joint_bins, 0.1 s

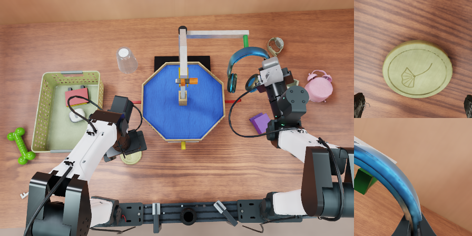R joints -3 93 31 61 -10 -29, 442 -247 213, 99 12 -1, 11 -87 49, 7. L joints -12 86 47 -57 2 -28, 199 203 51, -11 -2 -99, 28 -96 -1, 89. Camera 33 31 895, 32 0 -95, -2 -100 -1

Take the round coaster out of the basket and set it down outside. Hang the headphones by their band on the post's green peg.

128 132 132 129 128 128 0 128 127 134 120 128 128 245
